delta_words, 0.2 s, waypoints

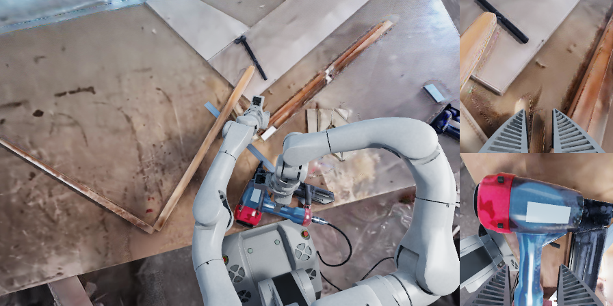R 178 1176 147, 4 99 -15, 21 14 97, 68. L 137 1251 540, 26 81 53, 95 -13 -28, 35. Camera 1300, 0 96 27, 100 0 0

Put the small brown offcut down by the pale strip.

R right 0 close 1 L right 3 down 10 away 3 tipaway 0 open 1
